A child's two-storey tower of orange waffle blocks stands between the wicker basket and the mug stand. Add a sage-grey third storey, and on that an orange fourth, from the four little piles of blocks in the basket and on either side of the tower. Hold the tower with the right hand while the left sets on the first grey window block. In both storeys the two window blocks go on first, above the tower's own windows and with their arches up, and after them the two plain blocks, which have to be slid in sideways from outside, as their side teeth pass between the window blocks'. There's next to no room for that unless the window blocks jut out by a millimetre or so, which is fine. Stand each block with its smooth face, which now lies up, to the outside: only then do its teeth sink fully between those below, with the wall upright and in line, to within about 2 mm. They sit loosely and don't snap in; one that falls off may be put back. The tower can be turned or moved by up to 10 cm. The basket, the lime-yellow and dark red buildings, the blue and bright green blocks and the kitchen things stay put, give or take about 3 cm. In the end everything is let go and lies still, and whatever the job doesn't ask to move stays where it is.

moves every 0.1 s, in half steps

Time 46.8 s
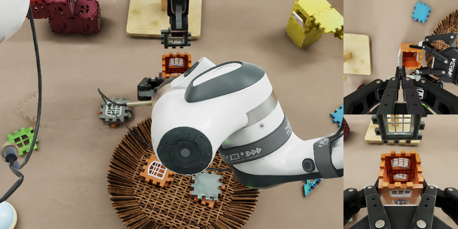C560 R498699392498564576600500502058e588594299 L498676399499600499503499400006e423599307

R500500500500500500460
R500500500500500500460
R500500500500500500460
R500500500500500500460
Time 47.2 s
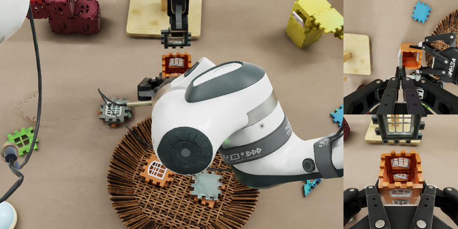C560 R498699392498564576600500502056e589594298 L498676399499600499503499400006e423599307

R500500500500500500460
R500500500500500500460
hold
hold
hold
hold
R500502500
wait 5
L501504498
L501506498
L501508498
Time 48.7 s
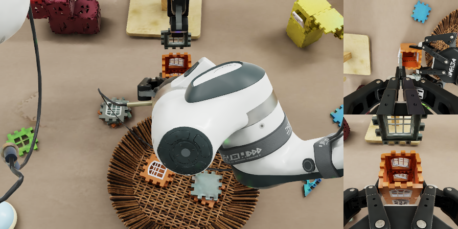C560 R498699392498564576600500502056e589594298 L498676398499600499503499400006e423599307

L501508498
L501508498
L501508498
L500508500
